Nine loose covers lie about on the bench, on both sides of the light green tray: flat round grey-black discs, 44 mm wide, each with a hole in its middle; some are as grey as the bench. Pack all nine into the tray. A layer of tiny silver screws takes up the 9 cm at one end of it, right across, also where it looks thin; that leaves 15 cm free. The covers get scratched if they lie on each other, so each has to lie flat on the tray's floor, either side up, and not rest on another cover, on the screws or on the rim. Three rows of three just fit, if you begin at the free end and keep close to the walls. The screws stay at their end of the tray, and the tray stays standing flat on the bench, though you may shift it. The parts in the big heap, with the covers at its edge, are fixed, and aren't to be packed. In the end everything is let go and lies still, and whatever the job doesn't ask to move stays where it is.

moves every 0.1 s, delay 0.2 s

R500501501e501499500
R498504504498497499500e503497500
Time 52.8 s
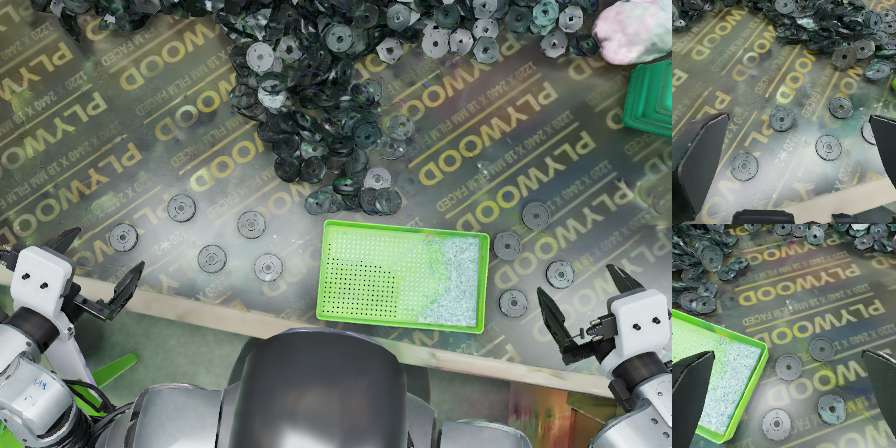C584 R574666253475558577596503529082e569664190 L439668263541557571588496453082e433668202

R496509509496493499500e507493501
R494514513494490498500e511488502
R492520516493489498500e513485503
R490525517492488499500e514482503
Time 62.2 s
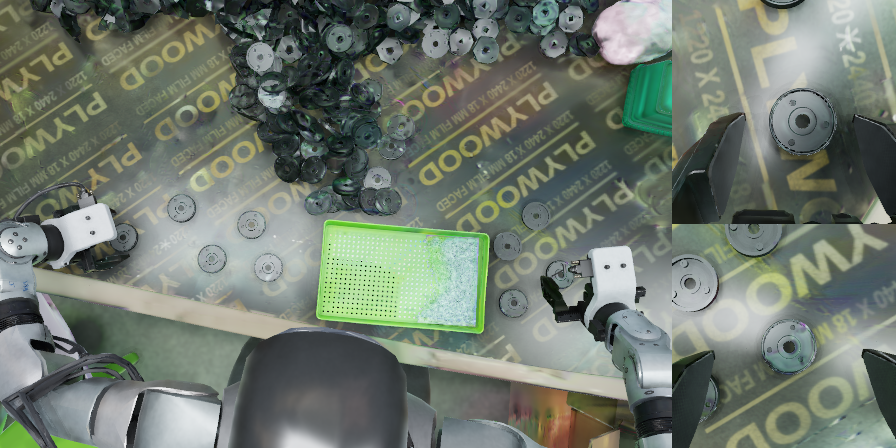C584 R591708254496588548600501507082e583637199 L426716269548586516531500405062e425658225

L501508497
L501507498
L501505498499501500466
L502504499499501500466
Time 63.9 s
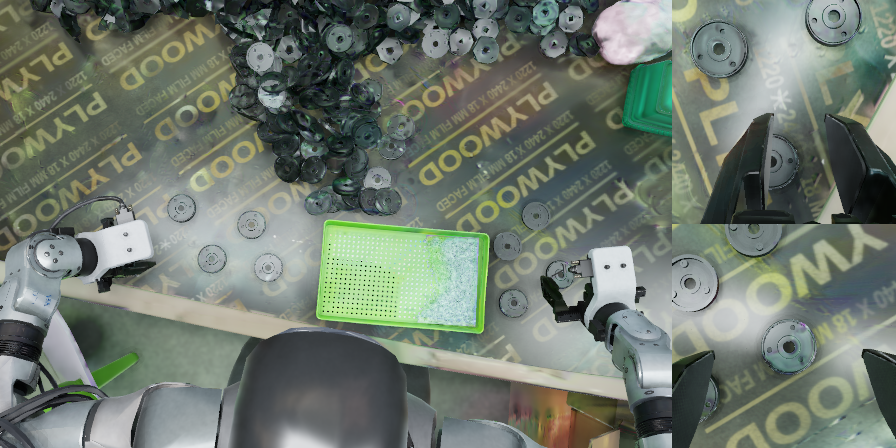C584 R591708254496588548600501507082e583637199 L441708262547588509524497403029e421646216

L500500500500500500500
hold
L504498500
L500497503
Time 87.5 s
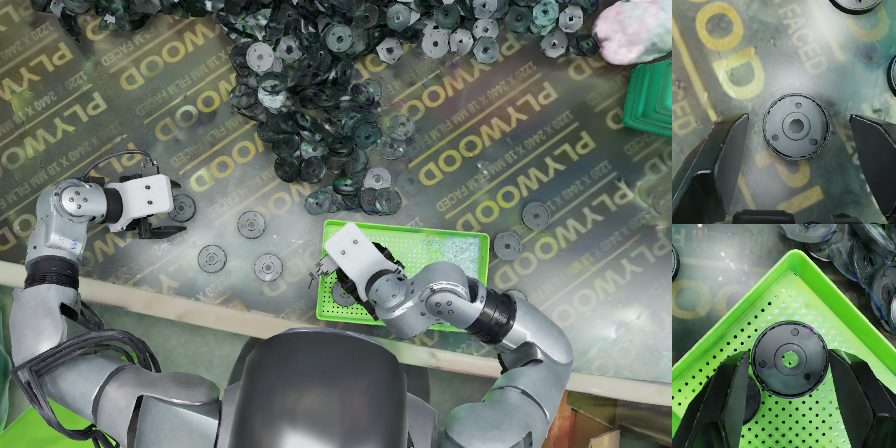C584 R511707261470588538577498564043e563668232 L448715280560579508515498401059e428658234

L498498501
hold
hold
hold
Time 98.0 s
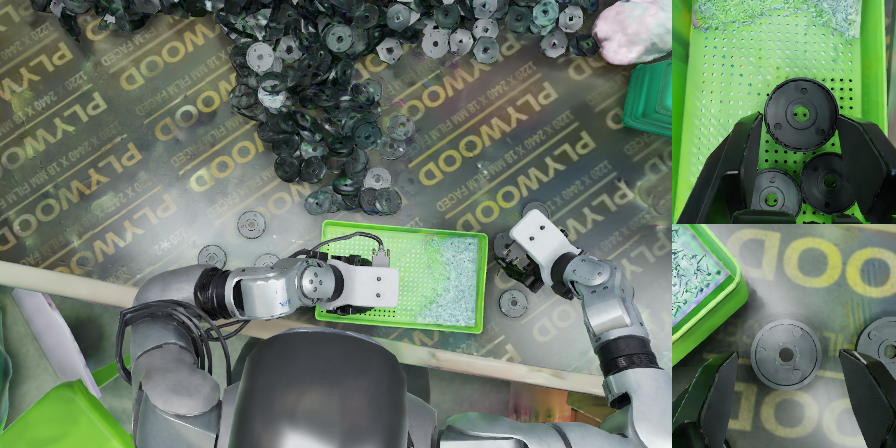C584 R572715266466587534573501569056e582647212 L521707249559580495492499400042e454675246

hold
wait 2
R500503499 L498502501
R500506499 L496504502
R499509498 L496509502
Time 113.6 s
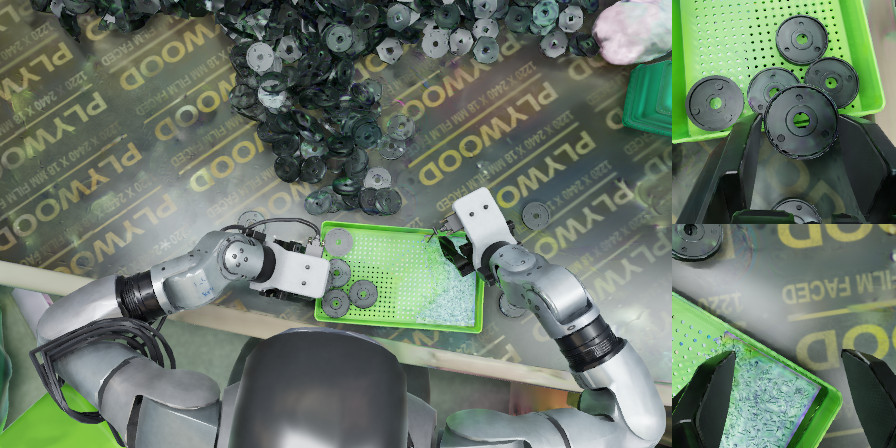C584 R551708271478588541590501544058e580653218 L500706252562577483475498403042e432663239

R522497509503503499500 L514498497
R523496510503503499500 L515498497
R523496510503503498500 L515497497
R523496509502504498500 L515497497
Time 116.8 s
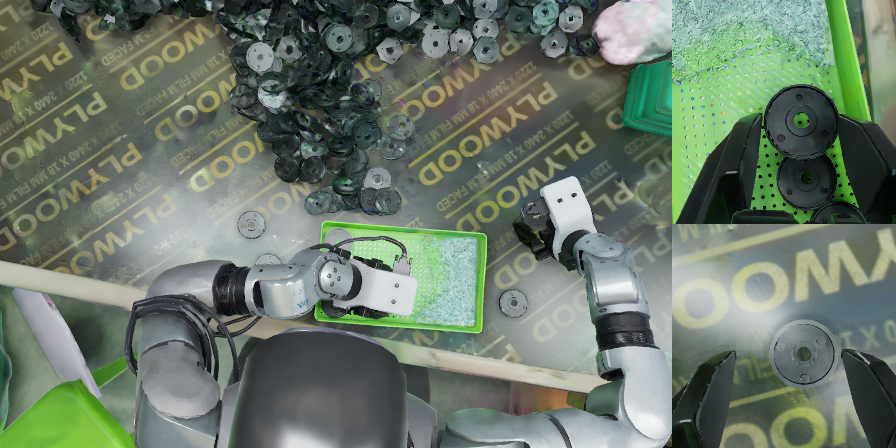C584 R581715276482588544594502534058e581651218 L527707246560578483475497403042e458675247

R510498504 L507496500
R510498505 L507496499
R509498504 L506496500
R507497504 L505496500
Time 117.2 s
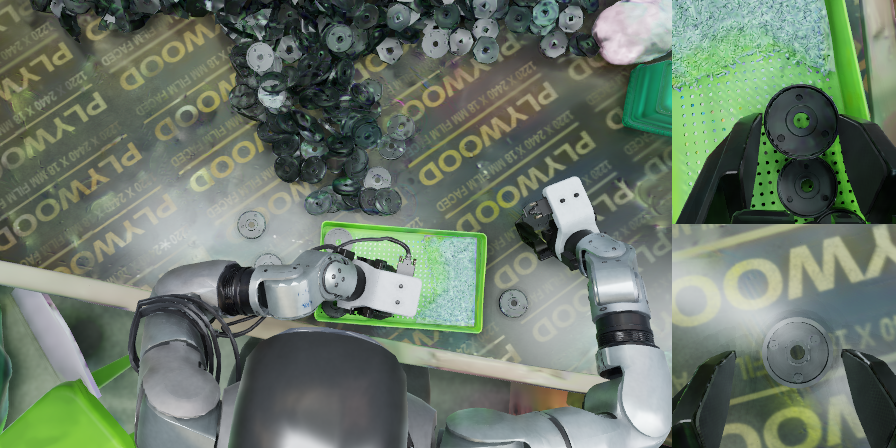C584 R582716277482588544594502534058e580651218 L528707246560578483475497403042e459675248

R506497503 L504496500
R506497503 L504496500
R506497503 L504496500
R505497503 L503496500
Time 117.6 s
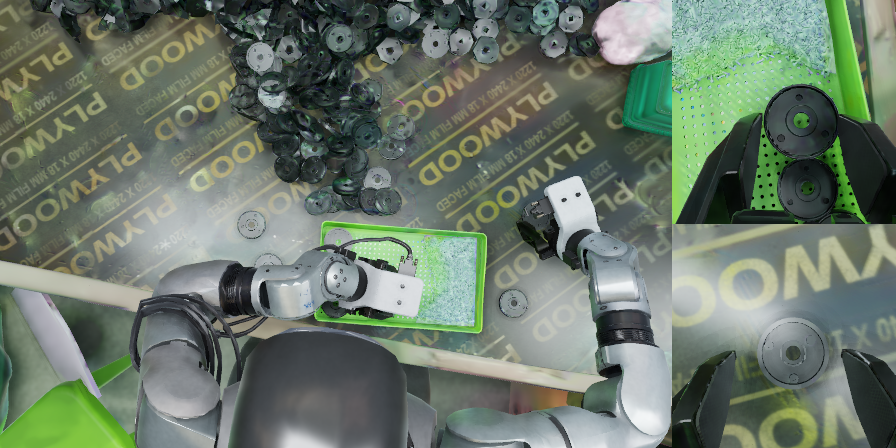C584 R583716277482588544594502534058e580651219 L528707246560578483475498403042e460675248

R504497503 L502497500
R502498502 L502498499
R502498501
hold
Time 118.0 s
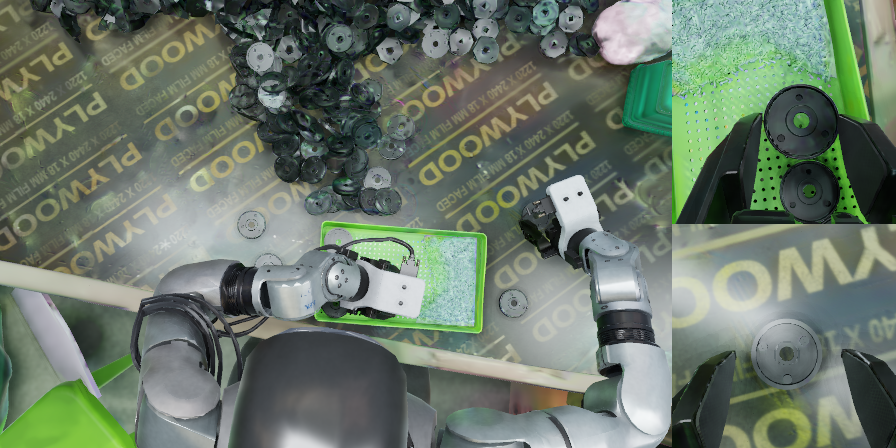C584 R584716277483588545594501534058e580651219 L529706246561577483475499403042e460675248

hold
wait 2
L500506500
L500512501
L499517501
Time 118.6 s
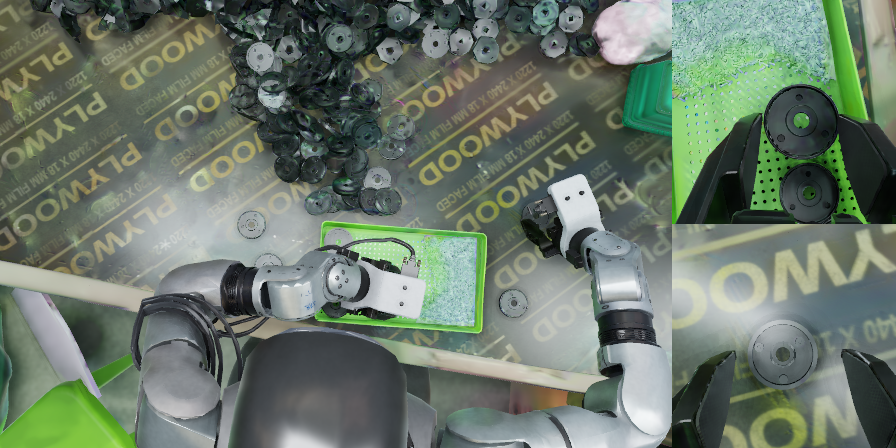C584 R584715278483588545594500534058e580651219 L529706246561577483474499403042e460675248

L498514501
R500504499 L498512501
R499507499 L498513501
R499510498 L498513501
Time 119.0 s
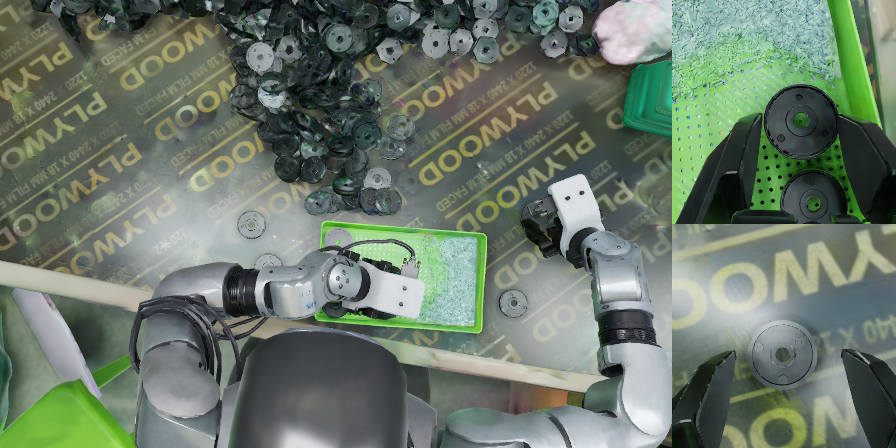C584 R584715278483588545594500534058e580651219 L530710246562577483474500403042e459676247

R498512497 L497513501
R498511496 L497510501
R498510496 L497508500
R499508497 L494505499
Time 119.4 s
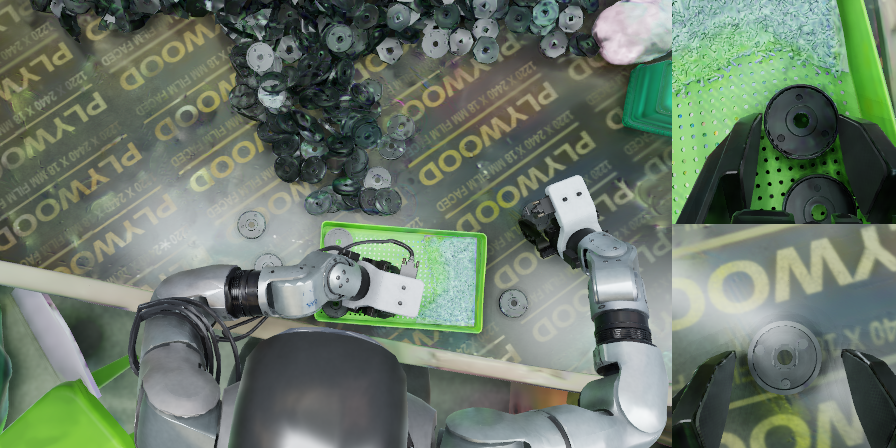C584 R584717278483587546594501534058e580653219 L530713246562577483474500404042e459676246

R498508497 L491503498
R498506497499500500470 L491501498
R498505498499500500470 L494500498
R498505497498500500481 L496501499500500500514
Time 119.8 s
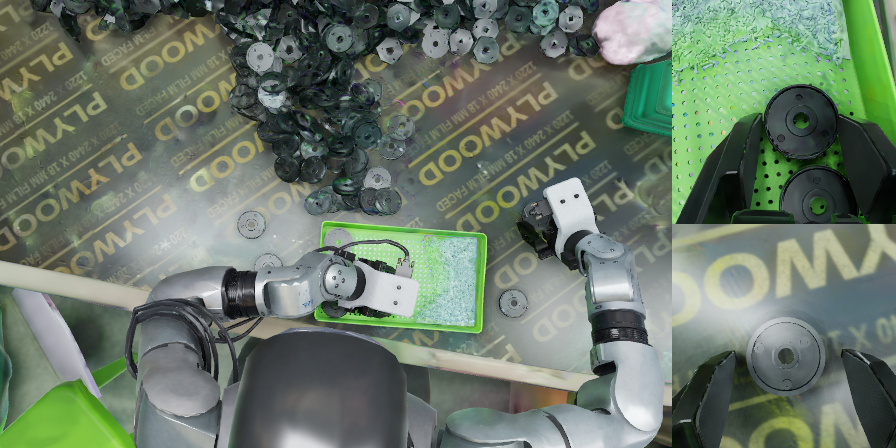C584 R584719277484587546594500533053e579653219 L528714246562577483474500403042e458676245

R497505497498500501487 L496502500500500501508
R497505497498500501487 L498501500500500500505
R498504496498500500487 L498501499
R498504496 L498501500
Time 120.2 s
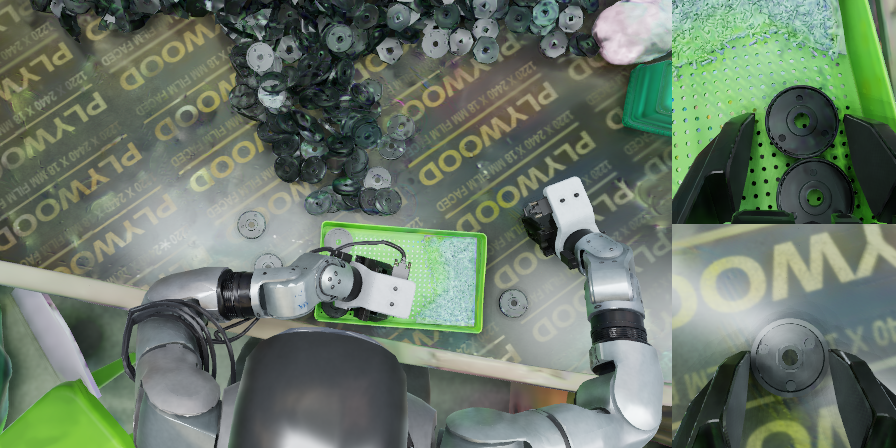C584 R584719278484587547594499533042e579654219 L528714246562577483474500404051e456676245

R498504496 L498502499
R499504496 L498501499
R499504496
R499498496 L499494500
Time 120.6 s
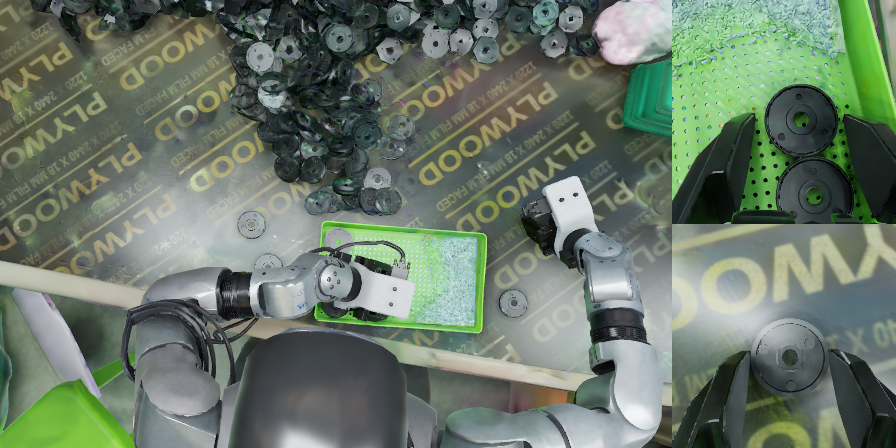C584 R584719278484587547594499533042e579654219 L527714246562577483474500404051e456676245

R499492496 L500488500
R487482494499499501490 L500480501
R477473495501498501490 L500474500
R465466496502497501490 L491471502499498500500
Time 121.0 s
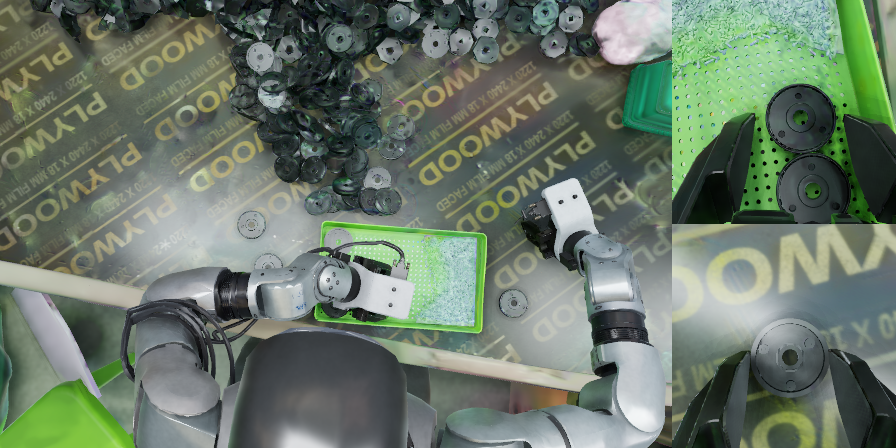C584 R583718277484588545594500534042e580653219 L527713246562577484474501403051e456676245

R458466496502497501490 L483470504499497500500
R454466494502497502490 L471470508499496500510
R454466493502496502490 L463470511499495499509
R464472495502496501490 L469478509500495499515
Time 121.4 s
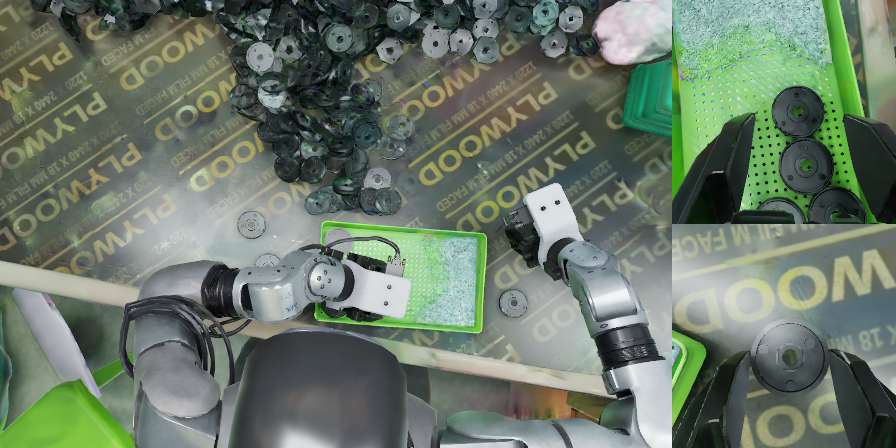C584 R572709273483589543593500536042e582646214 L523703247562577485476501403052e455674247

R475480497502496501490 L479485505499495498510
R484486498501497500490 L486491504499496498506
R486487499501497500490 L484496505499495499515
R485487499501497500490 L485497505500495499514
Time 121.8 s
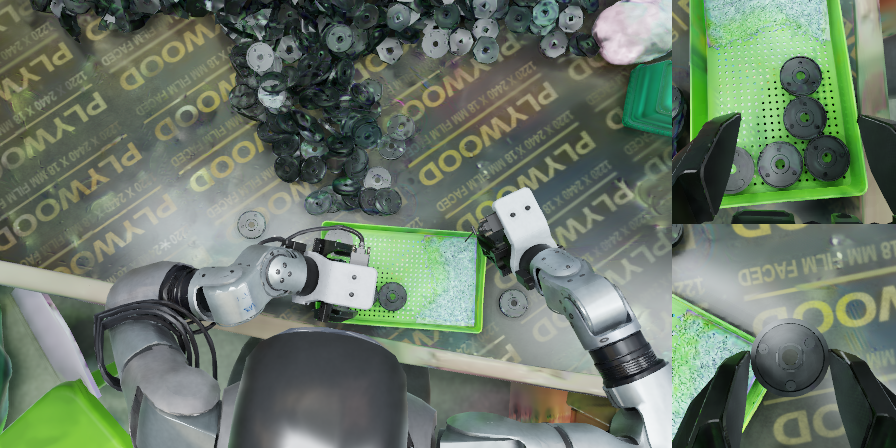C584 R561702270480588543592501540042e583643213 L514696250564576488481501402068e447671246

R485487499501497500490 L485498505500495498508
R485487499501497500490 L485498506501495498500e479489490
R486487498501497500490 L485498506501495498500e479487490
R486488498501497500490 L486497505500496498500
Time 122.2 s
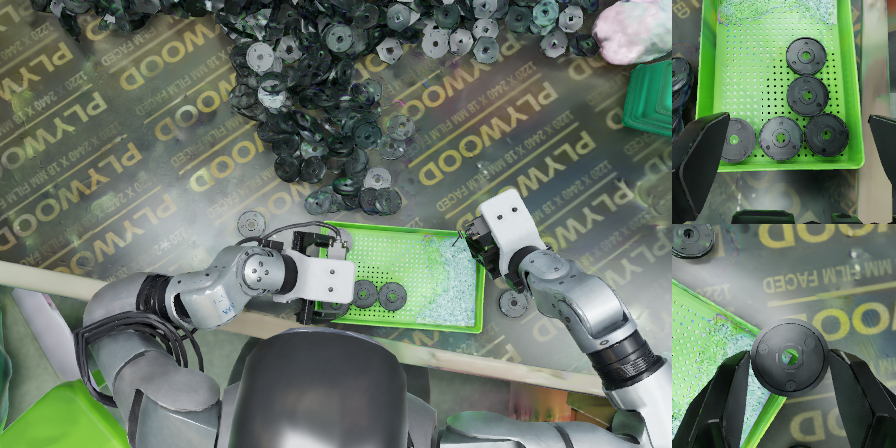C584 R556698269479588542590501544042e583642214 L508696251565576492488500401081e440669242

R486488498501496500490 L487497505499496498500
R486488498501497501490 L487498506500496498500
R485493497501497501490 L486499506500495499500
R485497497501497501490 L485499507500495499500
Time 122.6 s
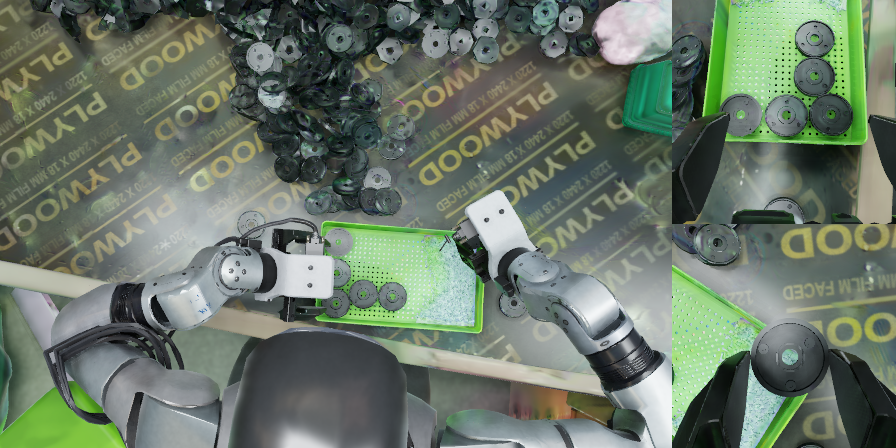C584 R552695268478588542588500547042e583642216 L503695253566575496493500400081e434666238

R484501497501496500490 L484498508501495499500
R484505495500496500490 L484498508500495498500
R483506495500497500490 L485498508501495498500
R484507495500497500490 L485498508501494499500
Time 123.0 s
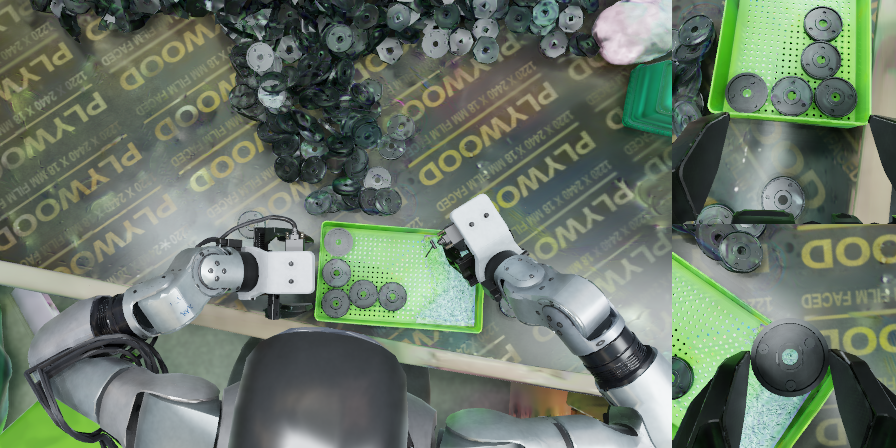C584 R547694267476588542587500550042e583643217 L498695254567574499498500400081e429663233

R483506495500497501490 L484498508501494499500e490484488
R484506495500496500490 L484498508500495499500e490483489
R484506495500496500490 L484498508500495499500
R484506495499496500490 L486498508500495498500
